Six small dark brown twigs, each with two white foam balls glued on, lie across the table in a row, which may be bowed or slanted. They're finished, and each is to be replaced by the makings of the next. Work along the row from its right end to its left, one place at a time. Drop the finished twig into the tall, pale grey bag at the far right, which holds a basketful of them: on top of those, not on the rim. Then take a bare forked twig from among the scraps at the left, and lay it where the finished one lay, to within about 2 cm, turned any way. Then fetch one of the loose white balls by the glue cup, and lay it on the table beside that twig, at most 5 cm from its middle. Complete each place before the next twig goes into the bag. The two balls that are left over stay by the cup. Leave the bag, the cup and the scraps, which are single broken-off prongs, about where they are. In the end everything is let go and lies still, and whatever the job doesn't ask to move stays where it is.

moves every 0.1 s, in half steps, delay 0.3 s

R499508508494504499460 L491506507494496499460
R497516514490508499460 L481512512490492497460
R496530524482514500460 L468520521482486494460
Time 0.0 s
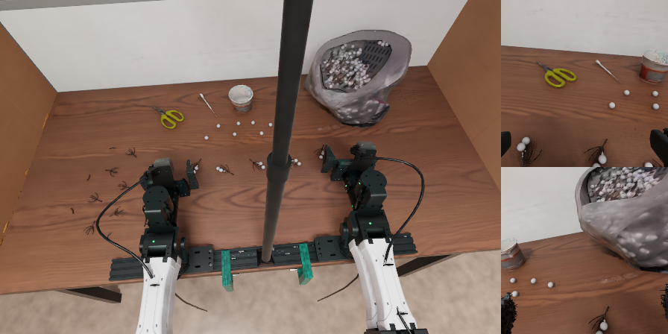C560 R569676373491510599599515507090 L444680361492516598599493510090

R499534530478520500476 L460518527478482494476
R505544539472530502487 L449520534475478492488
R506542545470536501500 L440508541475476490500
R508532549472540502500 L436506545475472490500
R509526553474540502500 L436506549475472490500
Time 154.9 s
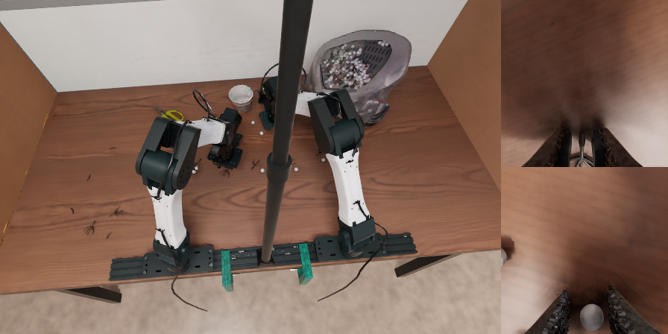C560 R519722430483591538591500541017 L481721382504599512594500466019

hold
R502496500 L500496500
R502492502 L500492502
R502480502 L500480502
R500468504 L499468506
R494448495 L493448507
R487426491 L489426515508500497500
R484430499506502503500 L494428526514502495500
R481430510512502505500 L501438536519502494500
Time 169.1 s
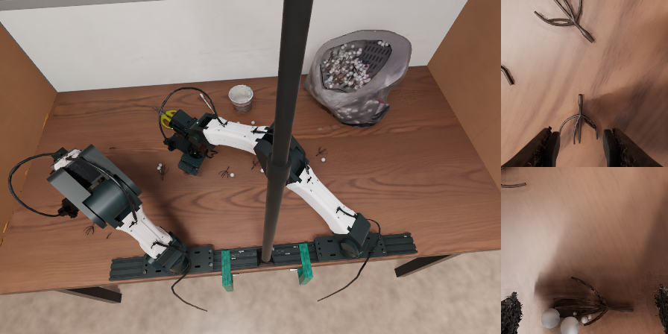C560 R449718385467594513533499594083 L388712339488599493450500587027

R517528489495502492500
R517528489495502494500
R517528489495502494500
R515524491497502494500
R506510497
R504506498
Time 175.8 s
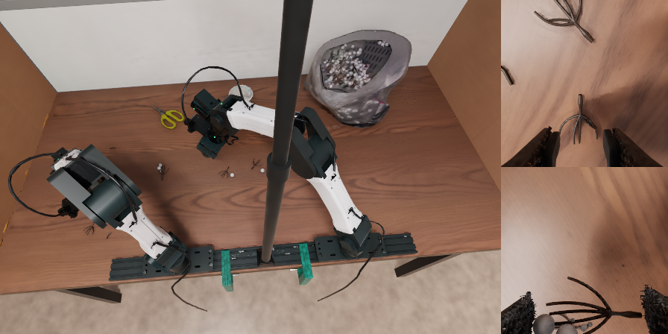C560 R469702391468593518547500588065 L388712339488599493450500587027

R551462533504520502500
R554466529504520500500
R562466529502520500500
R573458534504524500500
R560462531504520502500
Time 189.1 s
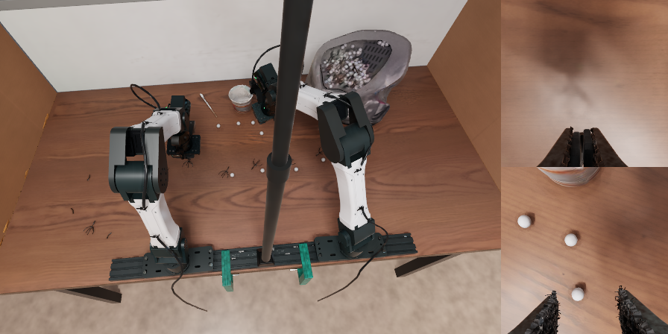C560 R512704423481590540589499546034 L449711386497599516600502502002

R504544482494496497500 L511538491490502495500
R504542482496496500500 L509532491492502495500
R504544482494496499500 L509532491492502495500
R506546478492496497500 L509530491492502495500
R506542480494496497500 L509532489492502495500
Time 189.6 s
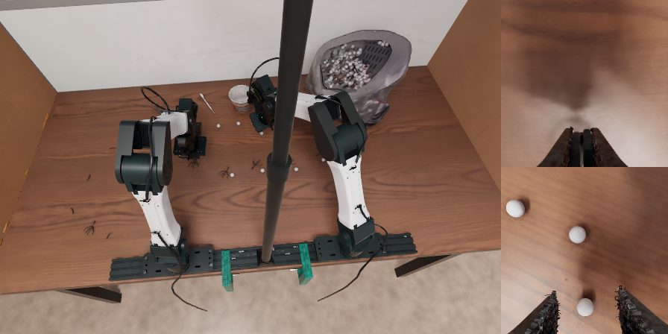C560 R510713422480590539588499547034 L452716389498599516600502498002

R506538482494496499500 L509530491492502495500
R506538482494496497500 L509530491492502495500
R506538480494496497500 L509532489492502495500
R506532480494496499500 L509530489492502495500
R506526480494496499500 L509528489492502495500
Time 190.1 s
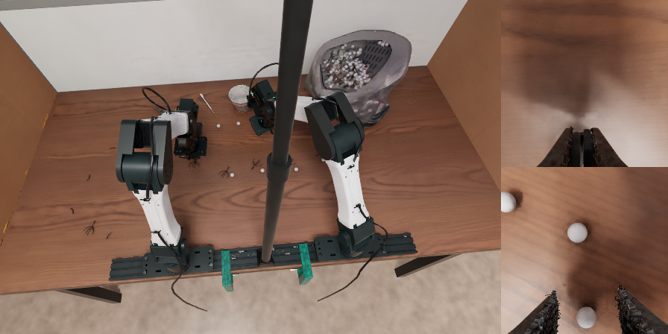C560 R510717422481590539588499547034 L452717389498599516600502498002

R506520482494496499500 L507528487492500495500
R506520482496496500500 L507528487492500495500
R506520482496496500500 L507528487492502495500
R505516484496496498500 L507524485492502495500
R501506492 L505518486494500497500
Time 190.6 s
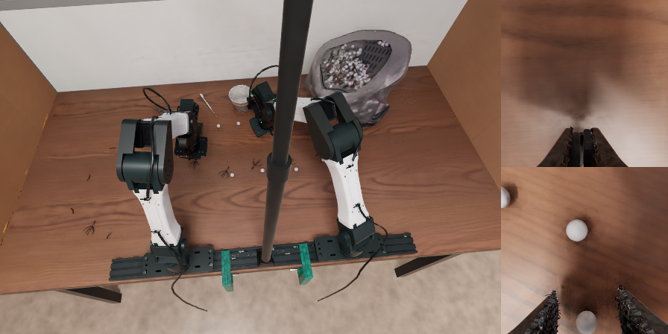C560 R510720421481590539588499547034 L452718390498599517600502498002

R500500498 L503510490
L501506494
L500502496
hold
hold
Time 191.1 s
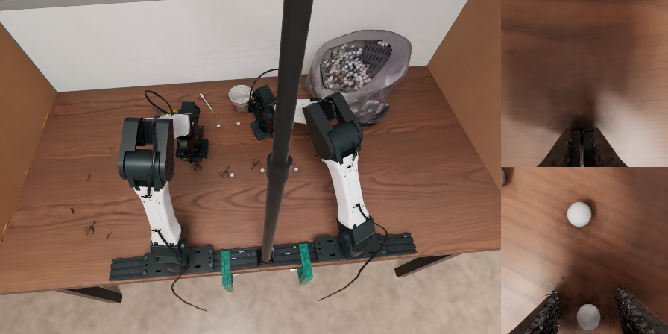C560 R511722420481591537587499549034 L453720388500599514600500497002

hold
hold
R500500500500500500476 L498500500500500500526
R500498500500500500476 L498500500500500500526
R500500500500500500488 L498500500500500500515
hold
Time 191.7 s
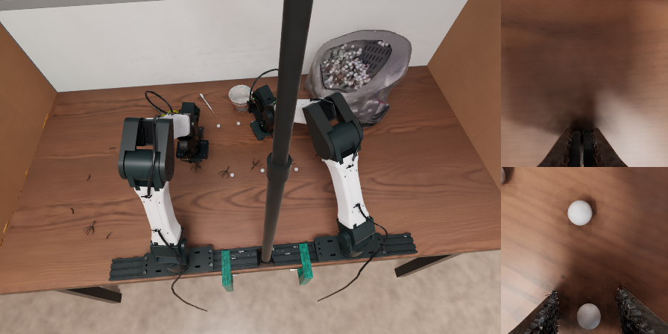C560 R511722419481591537587499549028 L453721388500599513600500498007

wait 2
R500494500500500500507 L500496502
R500492500 L500492502
R498480502 L498480504
R496468504 L498468504
R488446499 L490448505
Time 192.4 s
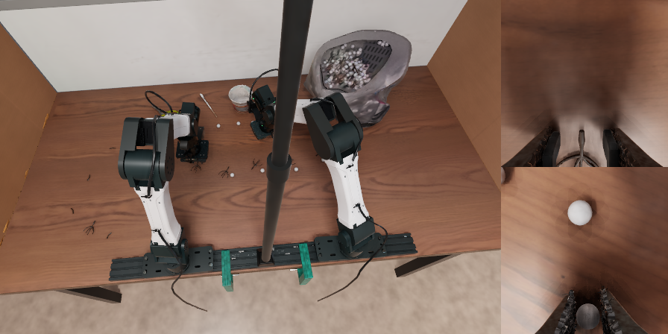C560 R511722419481591536587499549013 L453721388500599513600500498027

R480428496 L481426510508500499500
R478428504508500505500 L486430519512502499500
R478430520513502509500 L489438529516502499500
R485438529515504509500 L496456528514502499500
R490444525513506509500 L496464520510502499500
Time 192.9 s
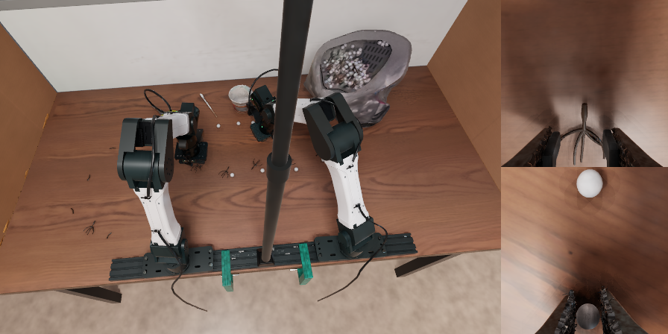C560 R511721415483594530586499550013 L452718384500600507600500498027

R490446525511506507500 L496464520510502499500
R490446525511506507500 L496464520510502499500
R492452523511504507500 L496468520510502499500
R497470514508502505500 L497478514508500501500
R499490506 L498492504
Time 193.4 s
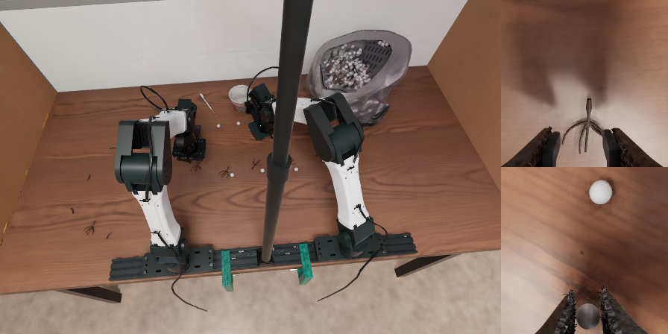C560 R509718416482593532586499550013 L452715385500600510600500497027

R502502504
R502504504
R502504502
R502504502
R502504500
R502504500
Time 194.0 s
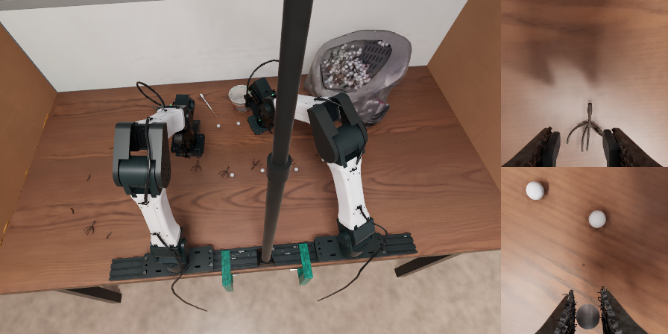C560 R508713418480591536587500550013 L452712388501599514600500497027

R500504500
R500504500
R500504500
R500504500
R500504500 L493498489500496500500
R500504500 L486494481500490500500
R500506498 L471492465500484500500
R500506498 L464492455500478500500
R502506498 L453494444500472500500
R502506498 L447494437500468500500
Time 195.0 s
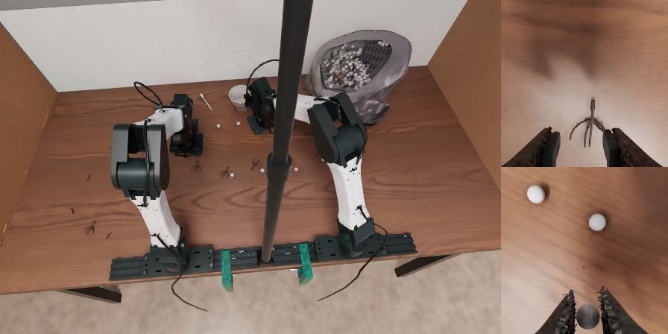C560 R508712418479591536587500550013 L450710387501599516600500499027

R500506498 L442498433500464500500
R500506498 L442500431500464502500
R502504498 L442504431500464502500
R502506498 L442506433500464502500
R502506498 L440508433500464502500
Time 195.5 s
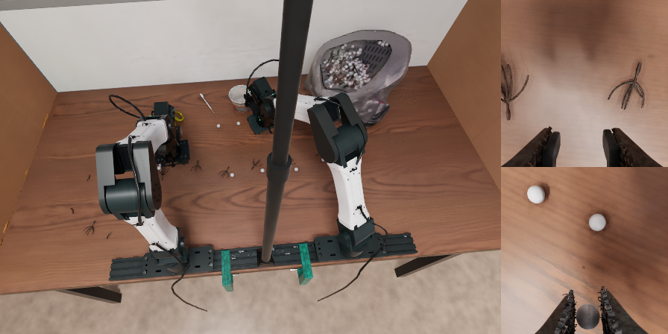C560 R508712418479591537587500550013 L440706376498598518598498518027

R500504498 L440510433500464504500
R493502489498498498500 L440510433500466504500
R483498482498494498500 L439508435500466504500
R470494473496490498500 L439508435500466504500
R455488462496486498500 L442508433498466504500
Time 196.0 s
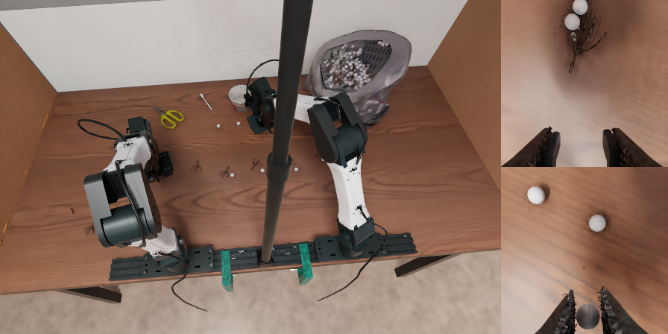C560 R508712418479591537587500550013 L428705362493598520591498541027

R440482455498482498500 L444510431498468504500
R432478452498480498500 L444510431496468504500
R428478448498478498500 L446512429496470502500
R426478449500478500500 L446512429496472502500
R428486448500476500500 L448512429496472502500
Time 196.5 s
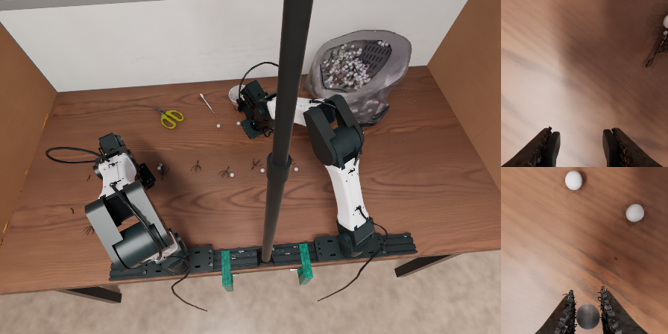C560 R502712412479592532583500555013 L415704350486597521577497563027

R430492446498476498500 L450512431496474502500
R430494446496476496500 L452510434496474500500
R430498446496476496500 L451510436498474500500
R431500444498478498500 L449510437500474502500
R431500444498478498500 L447508439500474502500
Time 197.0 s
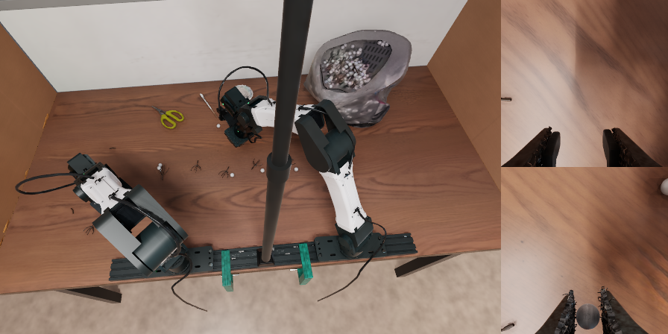C560 R487709401475593528574499567013 L402703336479596517559499581027

R431500442496476496500 L447508441500474500500
R431500444496476496500 L447510443500474500500
R431504444496476496500 L440506447500474500500
R431508442496476498500 L434502448502474502500
R442522449498482498500 L436500452502476504500
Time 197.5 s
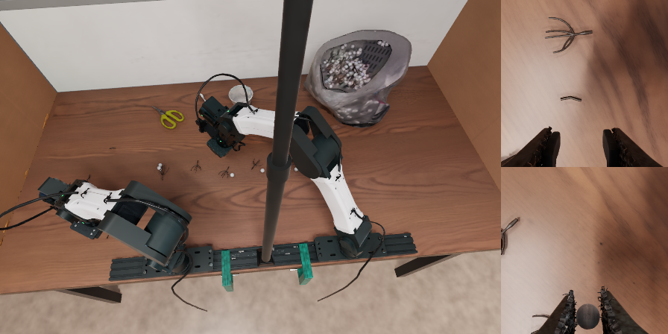C560 R473709391474594523563499577013 L391703322473596511538500593027

R453532458498486498500 L445502459502480502500
R467536467498490498500 L455504468502484500500
R475524482 L466504481502490500500
R483520486 L471506485502492500500
R485518491 L471506487502492500500
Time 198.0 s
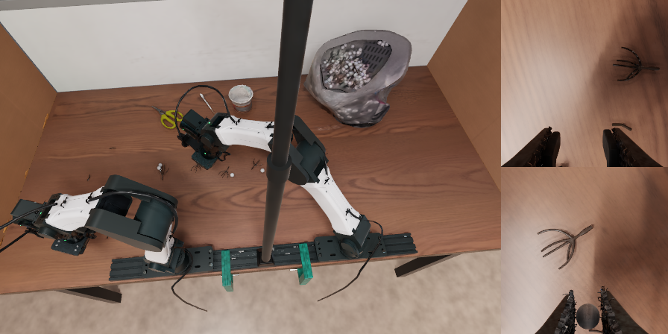C560 R462713381474595518554499584013 L380703310469595505518500598027

R487522491 L469506487502492500500
R493526487 L473506488502492500500
R495528486 L475506490502492500500
R497526486 L475506490502492500500
R499530484 L475506490502492500500
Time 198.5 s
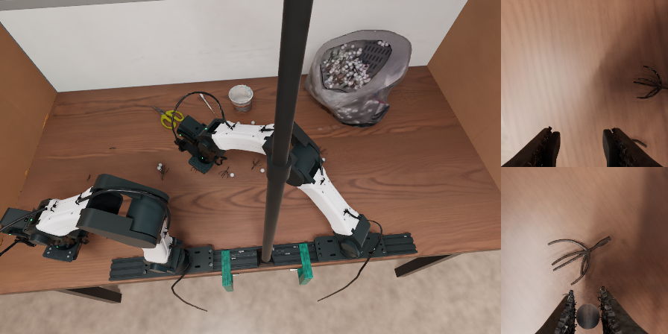C560 R459717380472594518552499585013 L376703306468595504512500599027

R502534482496500496500 L475506490502492500500
R504532482496500496500 L478506494502494500500
R508526481495500494500 L482506498
R510524483495500494500 L486506501
R508522483495500494500 L486506501
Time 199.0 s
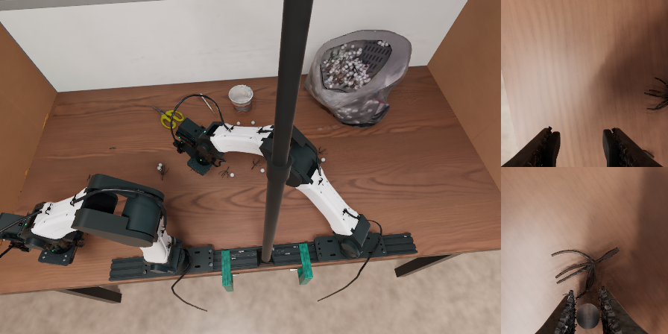C560 R457719380471594519552499586013 L374703304467594502508500600027

R510520483497500494500 L486506501
R507518485496500496500 L490506501
R507516487 L496502502
R507510491
R505506494
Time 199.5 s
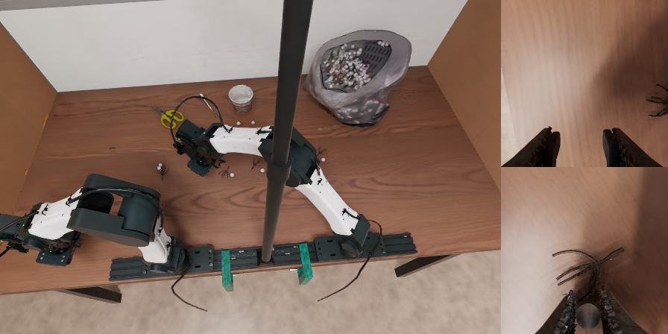C560 R457720380471594518551499586013 L372703303467594502507500600027

R502504498
hold
hold
hold
R500500500500500500515
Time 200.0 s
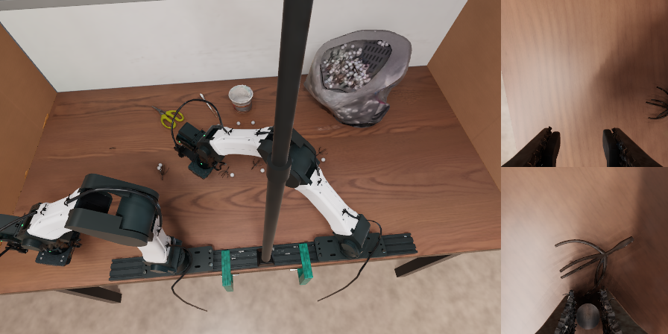C560 R458722378473595517552499586013 L372703303467594502506500600027

R500500500500500500515
R500500500500500500509
hold
hold
hold
R498494500
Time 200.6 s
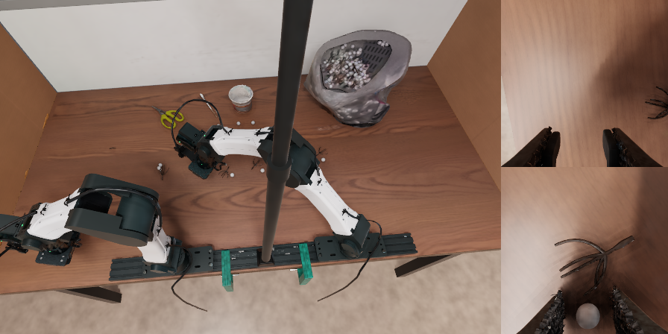C560 R458722378473595517552499586027 L372703303467594503506499600027

R498492502
R496480502
R494468503
R482448504
R465428505
R440428499513510515500
R427444490522520522500
R426466477526528524500
R432478474528534527500
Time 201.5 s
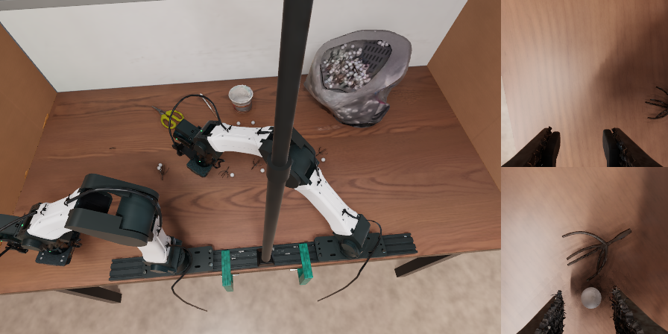C560 R457717377475596516552499586027 L372703303467594503506499600027

R446490475526540524500
R449488482526544524500
R453486488524544524500
R460498493522540520500
R470504499519534516500
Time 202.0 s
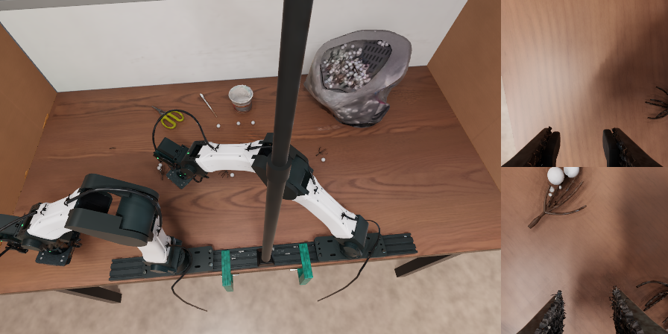C560 R440714370462586535563497578027 L372703303467594503506499600027

R481494510515526511500
R479478514515522513500
R471466514515520517500
R467464509515518517500
R470472503513516515500
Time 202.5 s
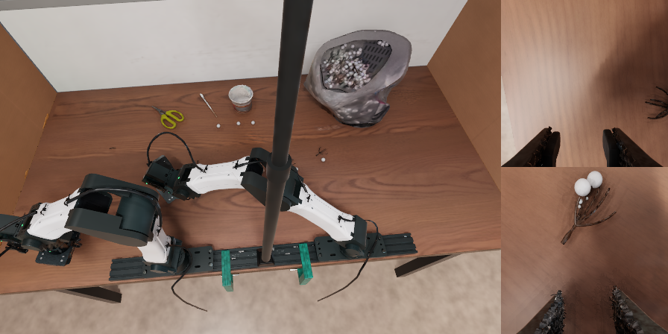C560 R434718365463578550576495565027 L372703303467594503506499600027

R472474504511514515500
R473474506511514515500
R473472508511514515500
R475472508511512513500
R479472508509508511500
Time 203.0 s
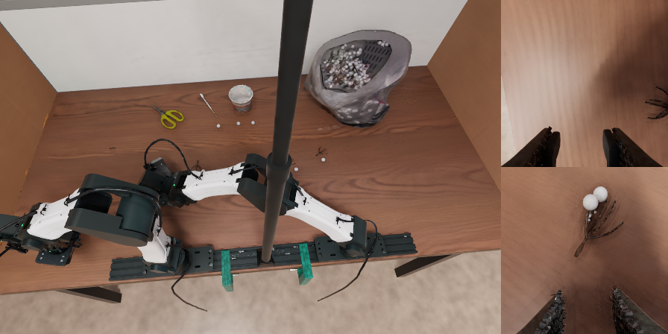C560 R430717364462573557581496559027 L372703303467594503506499600027

R485472511507506509500
R487472513505506508500
R487470513505504508500
R485472511505504508500
R489478509504502504500
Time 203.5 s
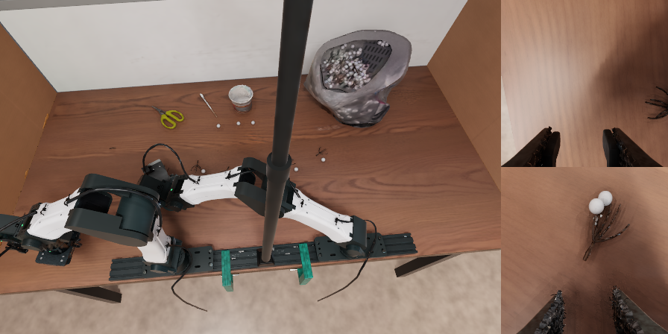C560 R429717363462570561583496556027 L372703303467594503506499600027

R493486507
R500494504
R504504502
R504506502
R504506500
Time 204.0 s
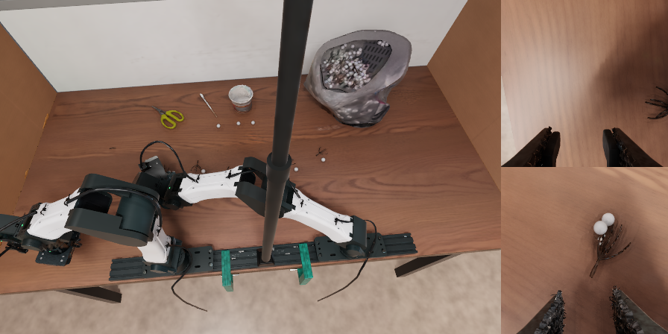C560 R426713364460567563584499554027 L372703303467594503506499600027

R504504502
hold
hold
R490506517500502500500
R483512531
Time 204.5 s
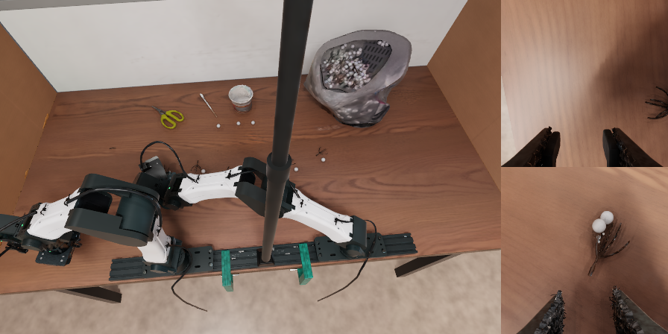C560 R427713364461567563584498554027 L372703303467594503506499600027

R479516538
R489512535
R494514528500502500500
R493514515
R493518507
R495520508
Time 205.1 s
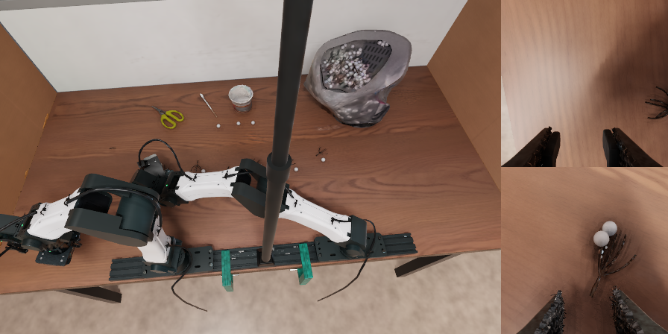C560 R424716369462567564585498553027 L372703303467594503506499600027

R493516509
R493512511
R491510513
R493508511
R495506512
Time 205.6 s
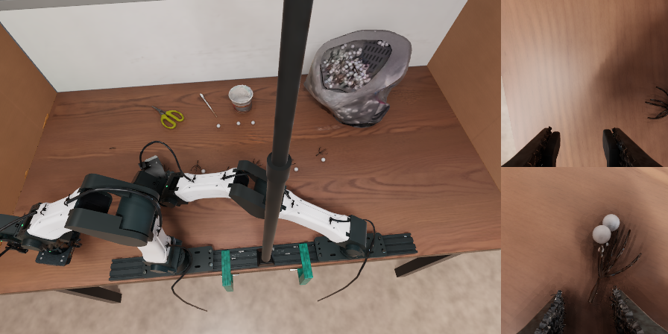C560 R424721369463568564585497553027 L372703303467594503506499600027

R499506508
R499506508
R499506508
R499506508
R499506506
R500506502
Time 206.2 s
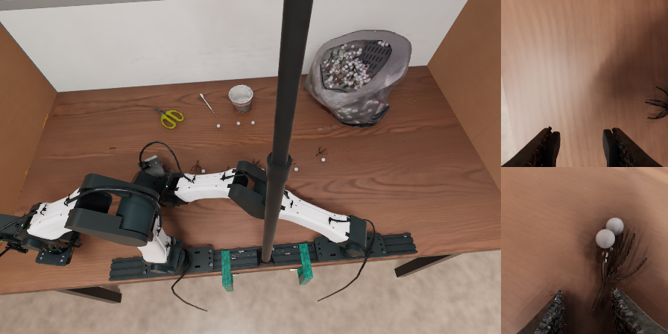C560 R423721370462567564585498552027 L372703303467594503506499600027

R500506500
R500506498
R500506498
R500506498
R500506498
R502506498
R502506498
R502506498
R502506498
R502506498498500500495
R502504498498500500495
R504504498500500498490
R504504500500502498490
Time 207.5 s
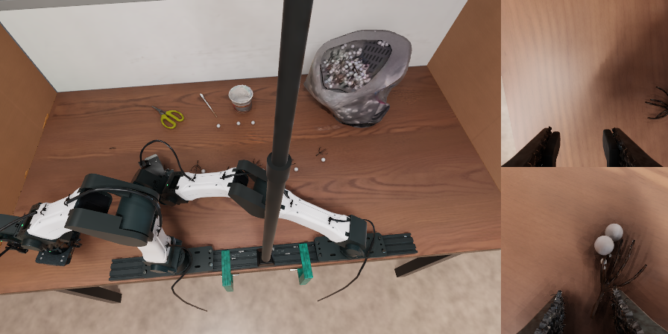C560 R422721371461567564585499553026 L372703303467594503506499600027

R506504501500502498491
R506504501500502498493
R506504501500502498494
R506504501500502498495
R504504500
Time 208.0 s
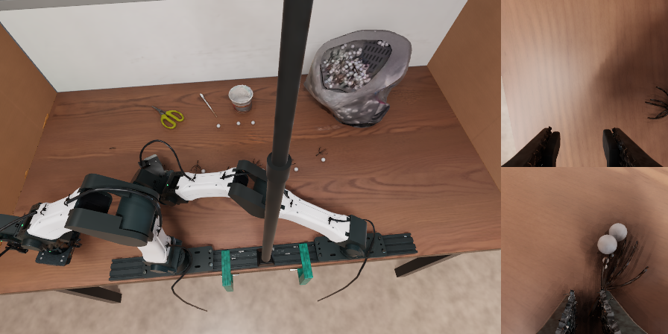C560 R422721371461567563585500553010 L372703303467594503506499600027

R504504500
R504504500
R504502500
R502498500500500498505
R502494500
R498480502
R496468502
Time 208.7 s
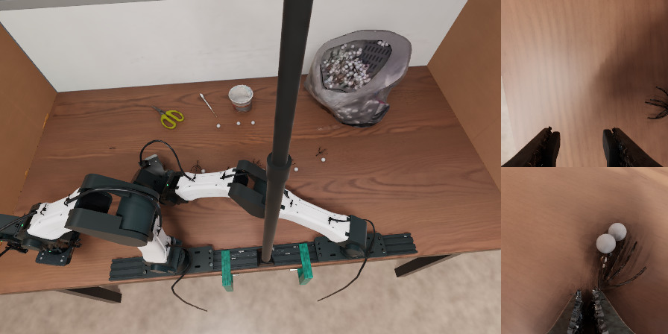C560 R422721371461567563585499553004 L372703303467594503506499600027

R504450504
R509430509501500506500
R509434509501500506500
R501436508501498508500
R489436507501498512500
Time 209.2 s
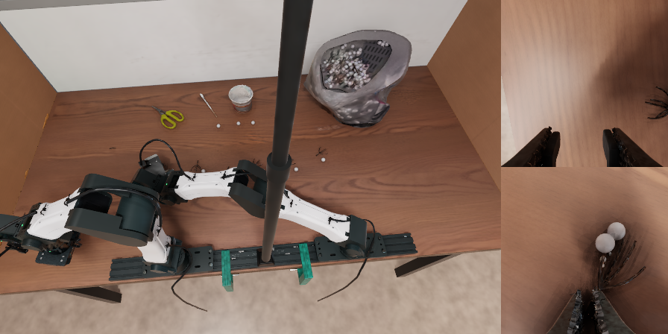C560 R424721371464569563585496553004 L372703303467594503506499600027

R488436505503498512500
R486436505503498512500
R488436505503498512500
R486436505503498512500
R484442505503498512500
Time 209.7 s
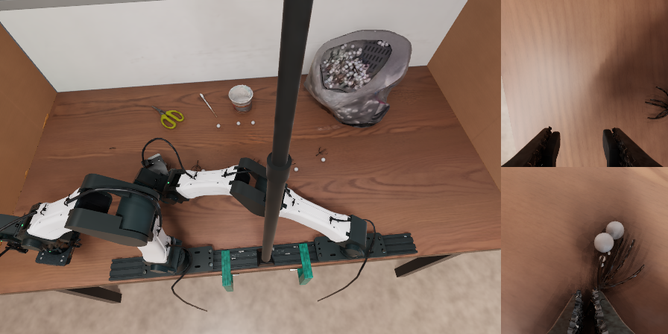C560 R427721371467570563585494552003 L372703303467594503506499600027

R486456503501498510500
R490478501501498506500
R494494499
hold
hold
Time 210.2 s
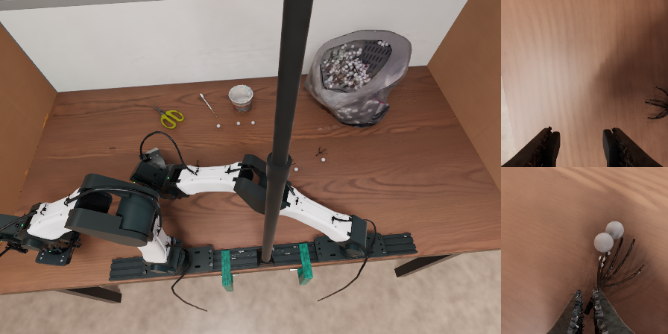C560 R425714372463568563585498552003 L372703303467594503506499600027

hold
R508494505
R517488508500502500500
R533478515498504498500
R540466522498506498500
R552454529498508500500
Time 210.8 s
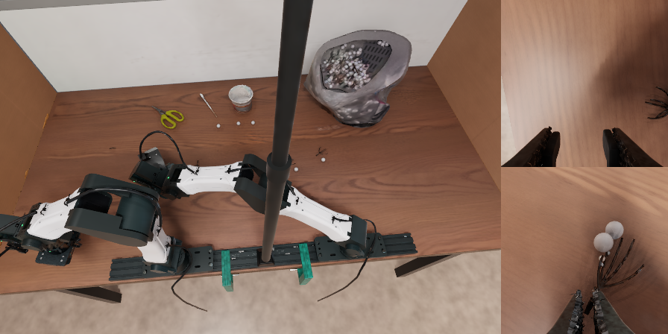C560 R425713372462567563585498553003 L372703303467594503506499600027

R564452530498510498500
R548468520498508498500
R550470520498508498500
R559474519496508496500
R566470524497508494500
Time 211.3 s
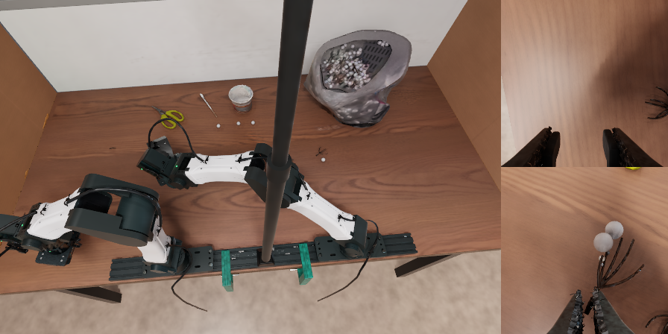C560 R434704378465568565587499549003 L372703303467594503506499600027

R568458530498510498500
R568454530498510498500
R568458528496510496500
R549476518496506496500
R551478518496506498500
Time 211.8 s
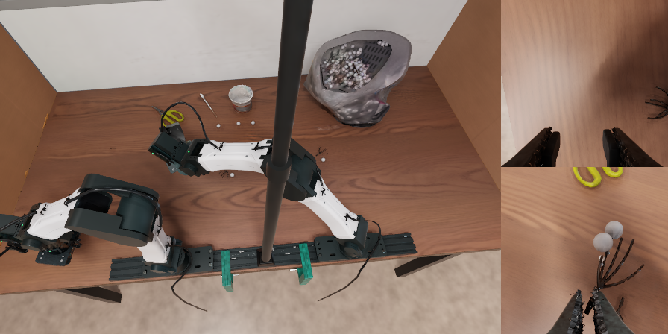C560 R445695383469568566590499544003 L372703303467594503506499600027

R557478519496506496500
R566468524497508494500
R550472520498506496500
R551472518498506496500
R557476519496506496500
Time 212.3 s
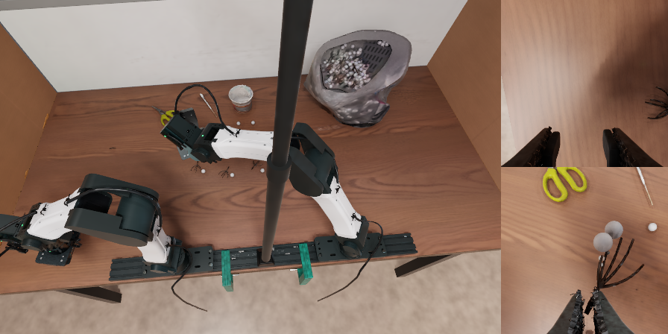C560 R457686389473569567592499539003 L372703303467594503506499600027

R566472524495508494500
R550476520496506496500
R548472520496506498500
R551470518496504496500
R560464525496506496500
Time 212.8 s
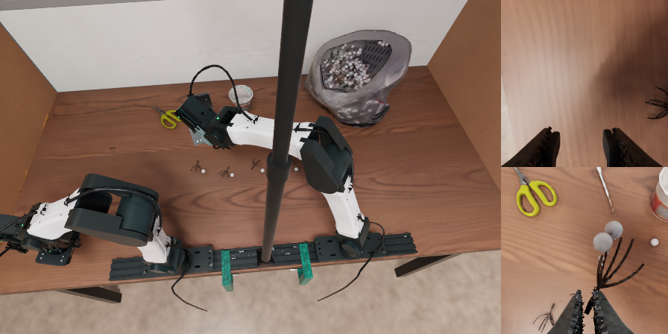C560 R468677394477570568594498533003 L372703303467594503506499600027

R544466522
R544464522498506500500
R546460522498506500500
R544456526498506502500
R548448530502506504500
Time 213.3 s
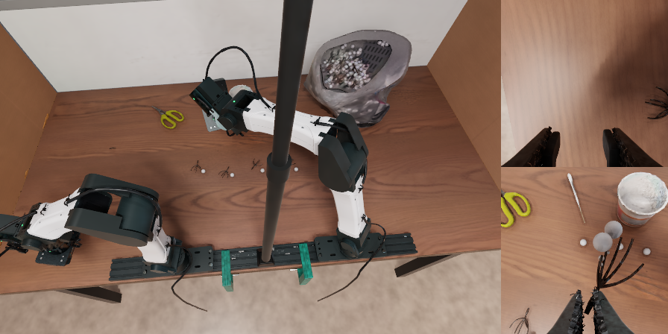C560 R480670399482571568596497528003 L372703303467594503506499600027

R552450531500506504500
R560458531500506502500
R561460533500506502500
R563468532498506500500
R566474530498504500500
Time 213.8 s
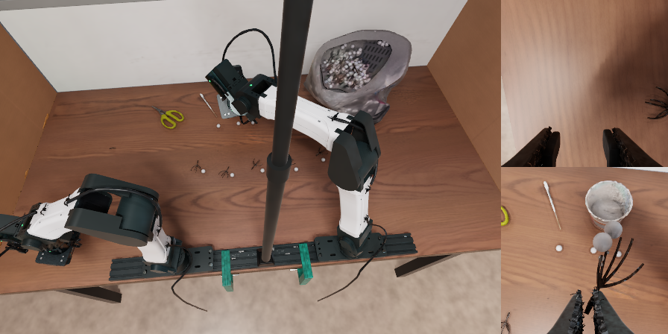C560 R492663405486573568597497523003 L372703303467594503506499600027

R566480530498504500500
R568486528498504500500
R570500526496504500500
R572516524494504497500
R572524524492504497500
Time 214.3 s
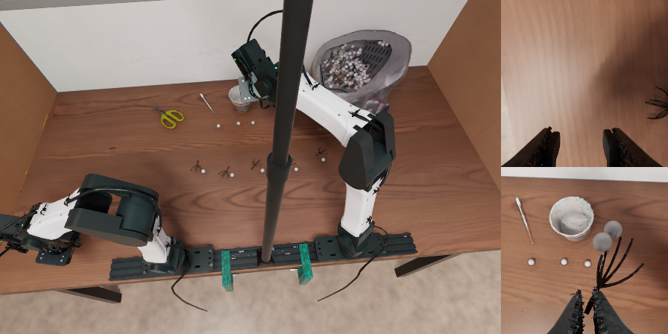C560 R507656412490572569599498516003 L372703303467594503506499600027

R570526526492504497500
R568524526494504497500
R568524526494504497500
R568524524494504497500 L499504510500484500500
R570522524494504499500 L500508520500470500500
